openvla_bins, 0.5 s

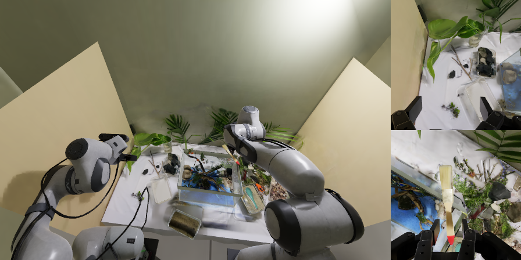R 247 132 1002, -2 65 76, 91 -31 28, 40. L -358 149 830, 2 26 97, 100 5 -4, 88. Camera 1109, 3 -68 -73

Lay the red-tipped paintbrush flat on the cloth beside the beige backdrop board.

123 124 136 123 124 124 116 128 128 128 128 128 128 255
